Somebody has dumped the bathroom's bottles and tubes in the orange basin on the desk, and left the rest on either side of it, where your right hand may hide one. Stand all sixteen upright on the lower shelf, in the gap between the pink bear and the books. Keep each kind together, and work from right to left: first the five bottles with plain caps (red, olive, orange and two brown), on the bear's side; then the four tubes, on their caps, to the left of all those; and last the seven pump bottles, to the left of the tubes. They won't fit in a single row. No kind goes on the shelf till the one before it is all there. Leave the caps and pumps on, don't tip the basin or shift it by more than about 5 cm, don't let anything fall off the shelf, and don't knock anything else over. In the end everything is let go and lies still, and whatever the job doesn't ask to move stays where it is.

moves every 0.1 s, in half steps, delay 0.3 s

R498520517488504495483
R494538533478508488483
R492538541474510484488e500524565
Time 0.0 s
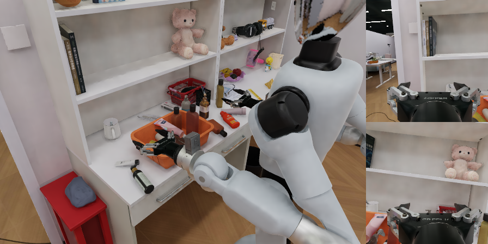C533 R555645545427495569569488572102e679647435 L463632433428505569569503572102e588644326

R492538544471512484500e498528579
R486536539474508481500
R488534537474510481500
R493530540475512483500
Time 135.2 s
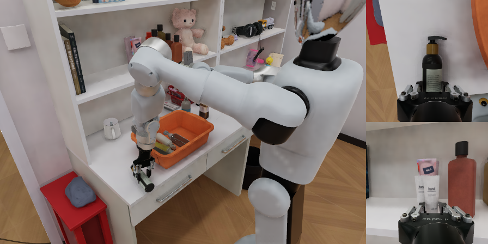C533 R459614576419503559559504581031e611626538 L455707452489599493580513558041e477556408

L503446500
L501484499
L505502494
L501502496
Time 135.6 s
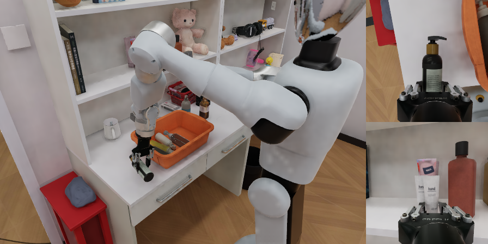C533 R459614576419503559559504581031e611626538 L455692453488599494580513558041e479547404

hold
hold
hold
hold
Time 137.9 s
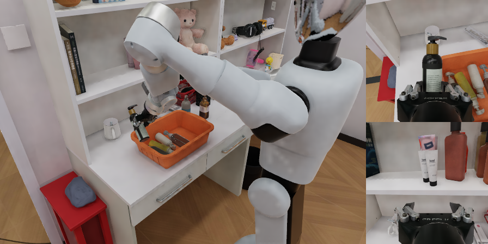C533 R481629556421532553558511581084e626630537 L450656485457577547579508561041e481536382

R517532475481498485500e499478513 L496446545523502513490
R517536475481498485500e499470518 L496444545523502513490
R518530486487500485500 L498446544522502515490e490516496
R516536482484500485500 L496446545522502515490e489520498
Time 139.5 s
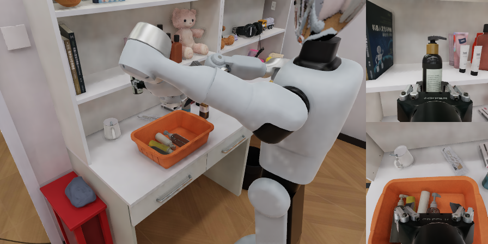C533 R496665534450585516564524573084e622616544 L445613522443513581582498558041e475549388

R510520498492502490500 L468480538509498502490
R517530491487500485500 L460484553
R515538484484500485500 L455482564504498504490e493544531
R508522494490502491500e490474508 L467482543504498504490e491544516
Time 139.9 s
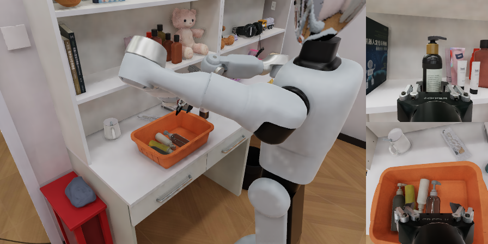C533 R499671530458591507566525571084e619612545 L441608531443502582582497557041e473556393

R508520494492500490500e489470509 L462492539
R510518498492500490500 L460490553
R511526491490500491500 L452488562
R507518495493500493500 L462488541e501530525
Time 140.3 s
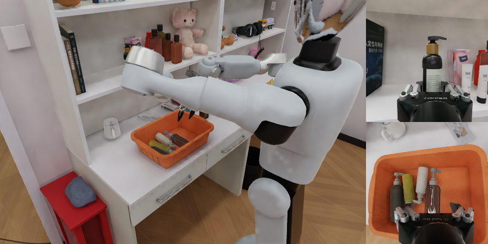C533 R502677526466594498568526569084e617610545 L435607541443500582582498557041e472563399

R507514495495502493500e492484503 L461488540e501534525
R505514494494502495500e490480505 L457492550
R504512496494500495500 L452490559
R504510501497500494500 L461488540
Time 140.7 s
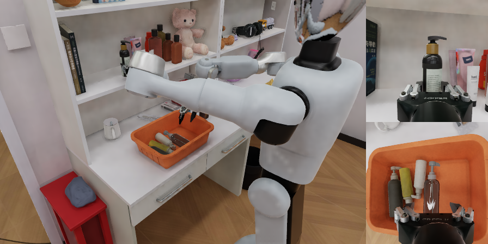C533 R504682524472596491569526567084e615609546 L428607551443500582582498557041e473568406

L459492539
R497498503 L456496552
R499496504 L458498551e519546547
R500496503 L455494540e517546540
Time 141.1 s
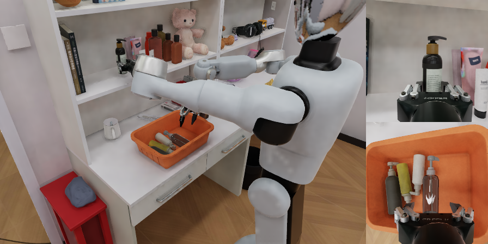C533 R505684523475596488570526567084e614607546 L421607561443500582582498557041e476574414

Re502484504 L458498532
Re502484504 L470498527
L475496521
L475498515
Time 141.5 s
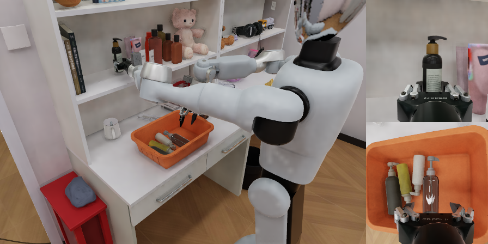C533 R504683523475596488570526567084e614606546 L415609571443500582582498557041e479581423

L481498515
L486496509
L489498506
L492502506e506522508
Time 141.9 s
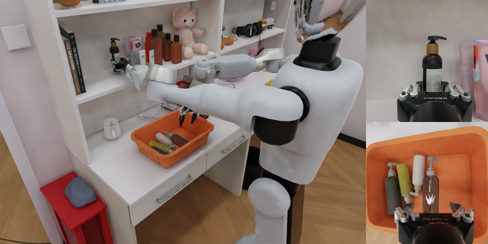C533 R504683523475596489570526567084e614605547 L411610575443500582582498557041e483585428

L495506509e508524510
L495506506
L494504503
L497504500
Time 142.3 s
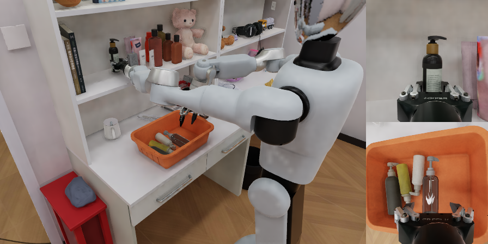C533 R504683523475596489570526567084e614605547 L410611576443500582582498557041e484588430

hold
hold
hold
hold
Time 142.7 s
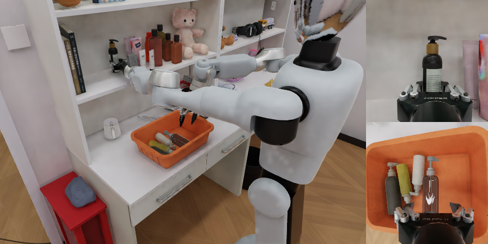C533 R504683523475596489570526567084e613606546 L410611576443499582582497557041e485589431

hold
R491530495
R483558492
R487566488
R488564489
R484566491
R488566489
R488556492
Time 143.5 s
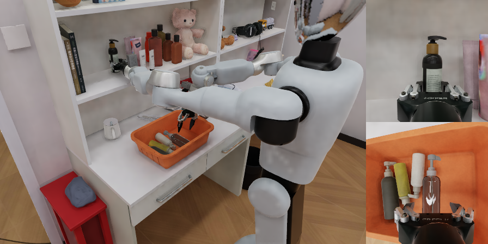C533 R501693522474596489570526567084e610610545 L410611576443499582582497557041e485589431

R490544496
R491536495
R494532495
R494530495
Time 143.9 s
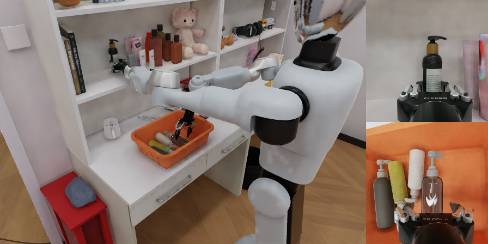C533 R498704521475596489570526567084e607614542 L410611576443499582582497557041e485589431

R498520496500500500460e492492500
R500508497500500500460e496488504
R500500503500500500460
R499498501500500500478
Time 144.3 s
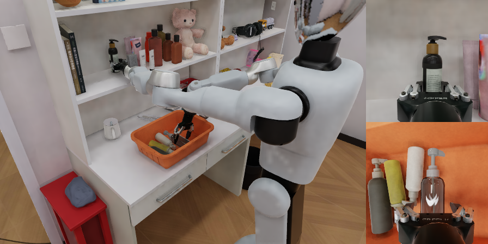C533 R497710520475596488570527566074e605616541 L410611576443499582582497557041e485589431

R499498501500500500478
R499500501500500500478
R500488503
R501476501
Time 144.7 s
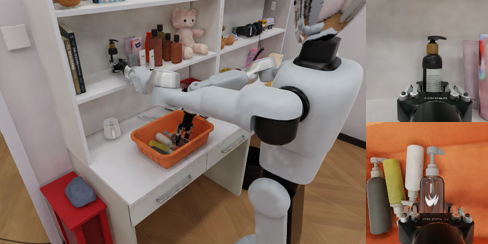C533 R497710520475596489570526567055e605615542 L410611576443499582582497557041e485589431

R500452503
R497434500
R497416503
R499406501
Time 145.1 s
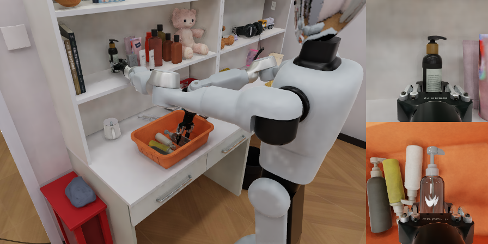C533 R498706520476596488570526566055e605613543 L410611576443499582582497557041e485589431

R497436503
R494474500
hold
hold
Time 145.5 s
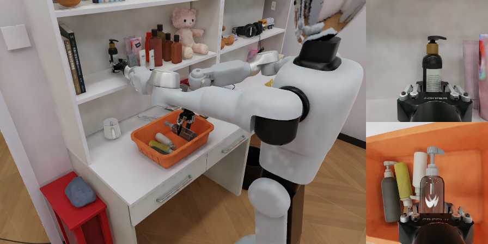C533 R498691521475596489570526566055e607608545 L410611576443499582582497557041e485589431

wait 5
L500502500500500500526
L500502500500500500526
L500498500500500500522
L499486501501500501507
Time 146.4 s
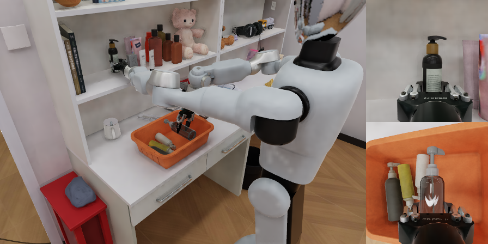C533 R499691520475596489570526567055e607607545 L410612576442499582582497557044e485589431

L500488503
L501494501
L501496501
hold
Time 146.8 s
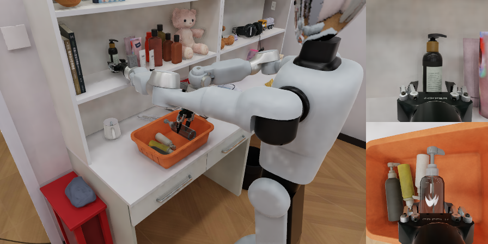C533 R498691520475596489570526567055e607607545 L409613576442499582582498558066e485590431

L517498475
L535496450
L550498442
L566502452499506499500
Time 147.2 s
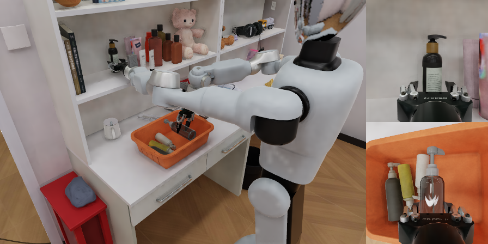C533 R498691520475596489570526567055e607607545 L410611574442499581581498558066e483588428

L566504452499506499500e467494429
L540504468e479506454
L540504468
L546498455
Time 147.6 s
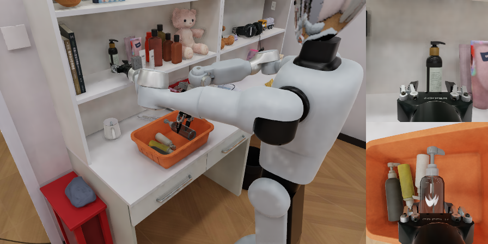C533 R498691520475596489570526567055e607607545 L418610562442498581581499558066e475583415

L545498441
L539502466
L541502467e490506461
L543496453e488506448
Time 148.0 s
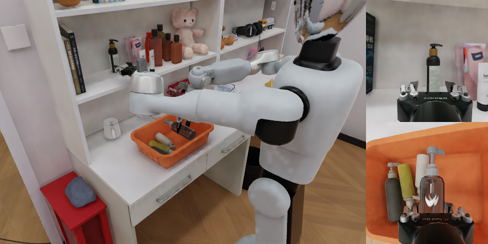C533 R498691520475596489570526567055e607607545 L424610553442499581581498558066e471582404

L545500438
L539502466
L538500464
L539500449497500497500
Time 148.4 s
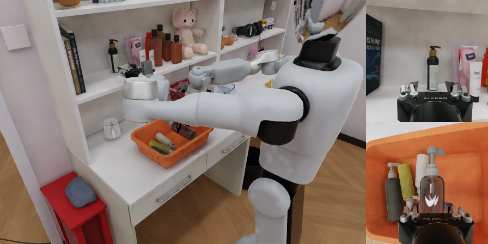C533 R498691520475596489570526567055e607607545 L431609543442499581581498558066e469581395

L542504439
L537502466e497510462
L528520463490502491495e498510458
L523532448479500484495
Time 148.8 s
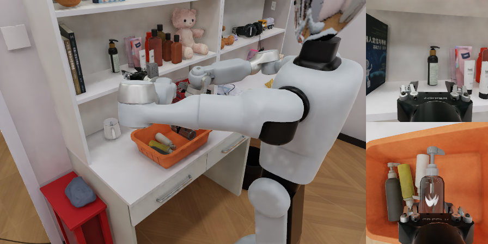C533 R498691520475596489570526567055e607607545 L438609534442500581581497558066e468580386

L520526445481498485500
R487478505510500507490 L523528451481500485500
R475458510518502513490 L522540447476500481500
R478458504513500512490 L512526460482500487500
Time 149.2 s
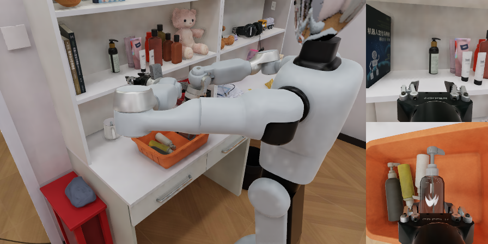C533 R498691520475596489570526567055e607606545 L442614524442514580581497559062e468580377

R476454505516500512490 L511524464482500487500
R471444511523502516490 L511538456477498484500e503502470
R473446503519500515490 L507524463484498488500e503504476
R473446503519500515490 L508530464482500487500
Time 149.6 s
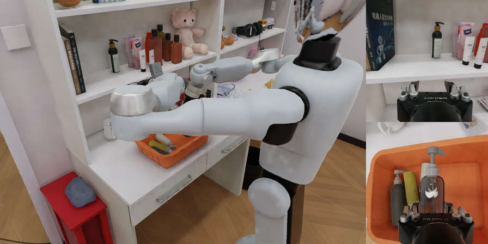C533 R494684523467594500569524568055e608605546 L445623515445534576580497560062e468577370

R468440511525502517490 L508540456476500481500
R473448503519502515490 L503526464482498487500
R474450498519500515490 L500524465482498487500
R471442508525502517490 L502538456476498481500
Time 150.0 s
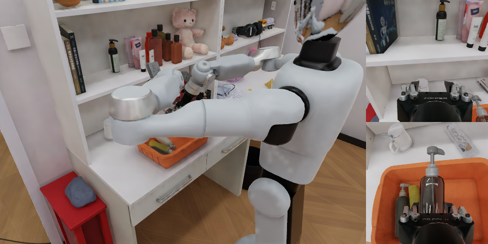C533 R488672526456588516568521570055e607602546 L446631506449551569579497561062e469576366

R475448501519500515490 L494526465482496487500
R474448498519500515490 L494526465481498488500e501500496
R471440508525502517490 L499538456477498484500
R475448501519500515490 L494528465482496487500
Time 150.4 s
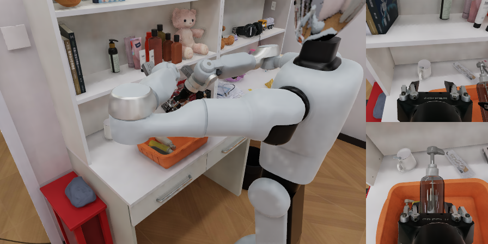C533 R483662527447580528567518572055e605600546 L447637499455566560578497562062e469574364

R475450501519502515490 L495528463482496487500
R471440508525504517490 L501538455478498483500
R475450501519500515490 L497530465482498487500
R475450501519500515490 L494530465482496487500e502468513
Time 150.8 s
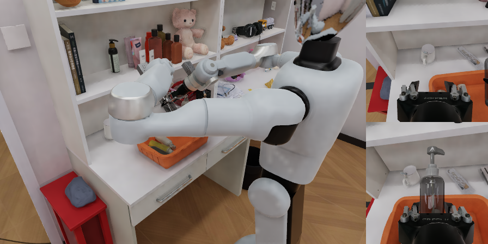C533 R478651530440569542567514573055e602599545 L448644491462578549577498563062e469573364

R472440510524504519490 L502538456476498481500e502462518
R475448501519502515490 L495528463481498488500
R476450503519502515490 L493522469484496491500
R472438510525504517490 L501528466482498487500
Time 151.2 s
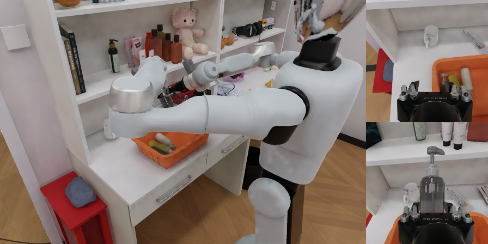C533 R472639532434553553567511573055e598597544 L450652483473589536577497564062e469569366

R475450507519502515490 L496520475487498491500e516420530
R475452507519502515490 L486512477488498495500
R471440514525504517490e471482490 L495516476488498492500
R473450508519504515490e473482491 L492512479490498496500
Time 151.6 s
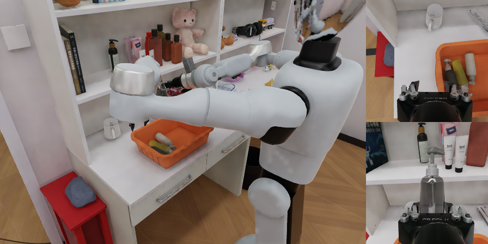C533 R467629533430538560567508574055e593595543 L450656477480594526576498565062e471560371

R474450511519504515490 L490504488
R468442517525506517490 L497502497
R474450514519504515490
R471454517518504513490 Le509480508
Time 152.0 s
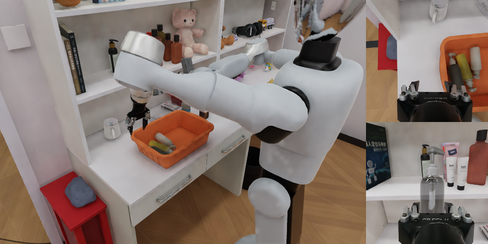C533 R462619535428521566568506573055e589593541 L450659474483596520575499566062e475549377

R464444524523504516490 Le510476512
R464448521522504515490e475514486 L496498499
R459466533515504511490e481524485
R452482543507504507490
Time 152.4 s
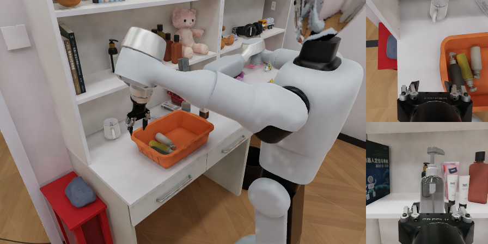C533 R456607538428503570570503572055e584593539 L450659474483596520575499566062e475547378

R450480552509504505490 Le512478511
R450484555506504505490 Le513474512
R449490556e479520484
R449496559e481524482
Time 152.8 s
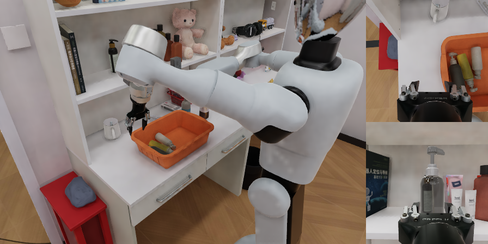C533 R447602545429493571571501571055e580595536 L450659474483597520575499566062e476546379

R469502540
R469504540 Le512478511
R455504540 Le513476515
R462504544
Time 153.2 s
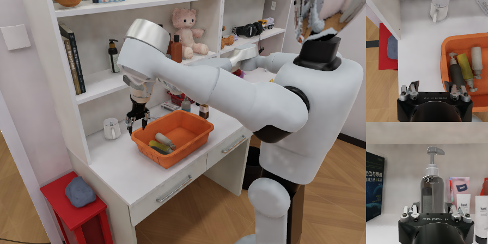C533 R438602555431492572572502570055e576597533 L450659474483596520575500566062e477543380

R469504542
R472506534e484516482
R477504525e487516485
R483508522 Le513480512
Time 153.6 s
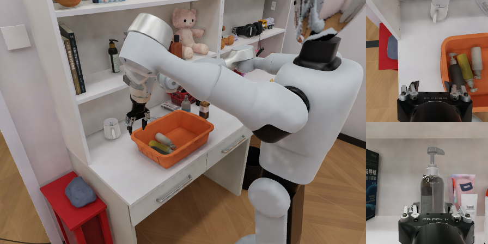C533 R430603562430492571571501570055e572599530 L450658474483596520575500566062e478541381

R484504518 Le513478515
R487504515
R492500509
R495504506
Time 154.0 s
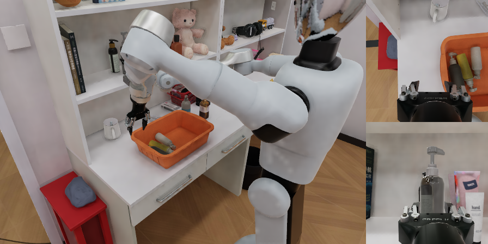C533 R426605567430492571571501570055e569601527 L450658474483596520575500566062e479540382

R493506505
R493508505 Le512484511
R494508503 Le512482511
R497510500
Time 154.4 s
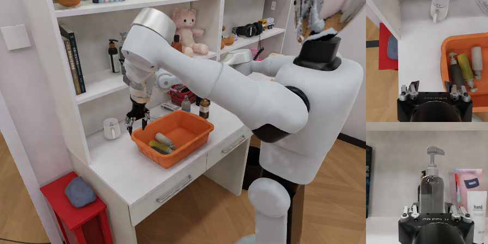C533 R425606568431492571572501570055e568601526 L450659474483596520575499566062e480538383

R497508497
R499506499
R499506499
R499506499
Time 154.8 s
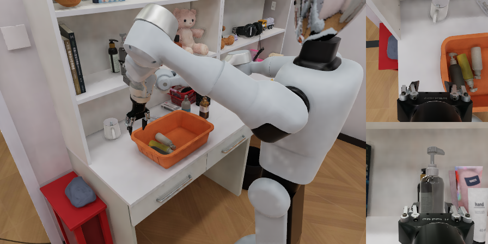C533 R425607569431491572572502570055e567602525 L450658474483596520575500566062e481537384

R499506499
R499506499
R499506499
R499506499
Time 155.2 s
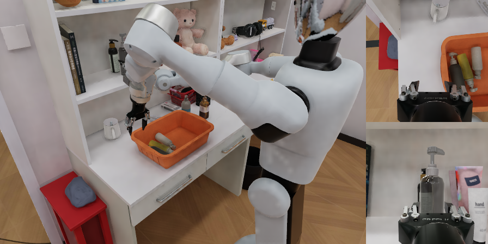C533 R424607569431491572572502570055e567602525 L450659474483596520575499566062e481537384

R499506499
R500506500
R501506499500498497526
R501506499500498497526
R501502501500500500521
R500496503501500501506
hold
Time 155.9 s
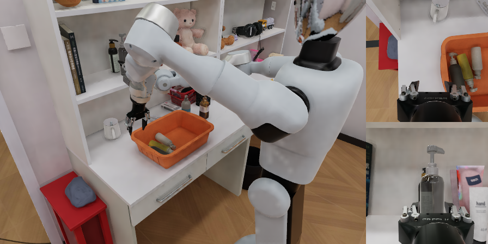C533 R424608569430492571571501570074e567602525 L450659474483596520575499566062e481537384

hold
hold
R520496478
R542494457
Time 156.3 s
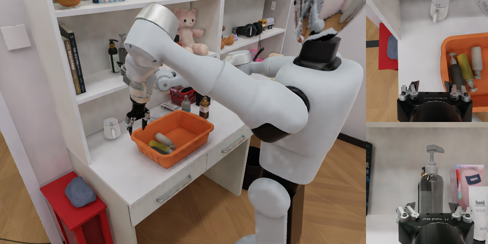C533 R424608569430491571571501570079e569602526 L450659474483596520575499566062e481537384

R550494442
R550496440
R548496441e533518520
R529500462e519518509 Le509488508
R531502463 Le510486509
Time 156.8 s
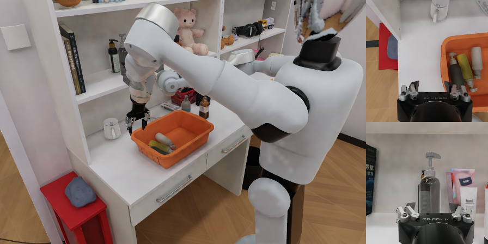C533 R434607560431491572572501570079e574602530 L450659474483596520575499566062e481536385

R545496460
R550496442
R531500460e516522504
R538510473497500500500e524532506
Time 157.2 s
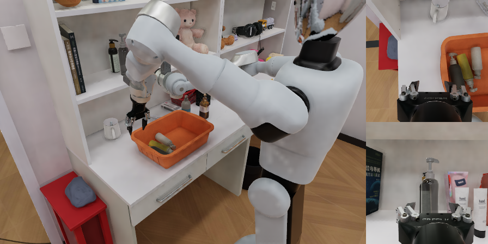C533 R442606552431491572572501570079e578605533 L450658474483596520575500566062e482535386

R557524482494502497500
R563526476494502497500
R560532487496502499509 Le509488508
R558542499494502497509e550546508 Le510488509
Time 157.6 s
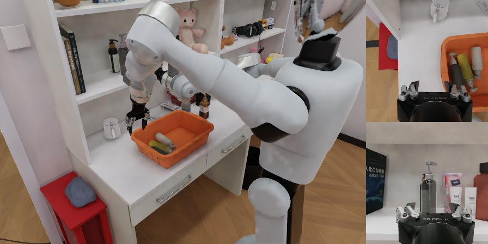C533 R451608546431492572572501569079e584609535 L450659474483596520575499566062e482535386

R561548510493502496507e557554506
R540532507494502497500
R539530511497504497500
R546536515494504497500
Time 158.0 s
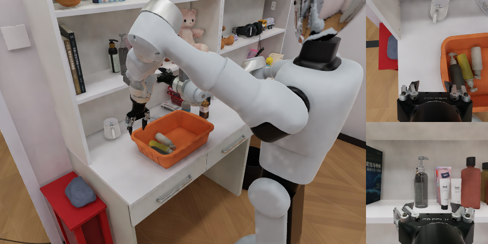C533 R463615545432496573573502568088e592614537 L450659474483596520575500566062e483534387

R556550521493504496500e558544499
R536532514e542544492
R538538515494504497500
R545538519494504497500 Le507490507
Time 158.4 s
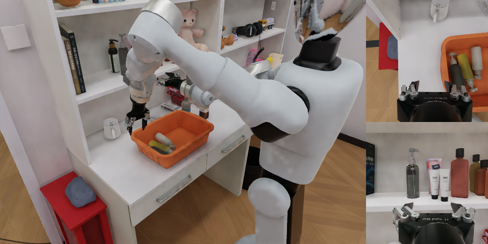C533 R472622548434499575575503566088e600619538 L450659474483596520575499566062e483534387

R555550526493506496500 Le509490508
R535534515494504497500e539534490
R533534514496504496500e539540484
R543544521494506497500
